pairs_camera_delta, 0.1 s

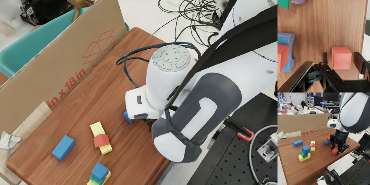R 59 112 882, 0 51 86, 80 52 -30, 51. Camera 836, 0 -51 -86

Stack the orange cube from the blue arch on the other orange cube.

position x=+8 y=-9 z=-27 rotation rx=-0.5 ry=+0.5 rz=-0.3 grip=-1
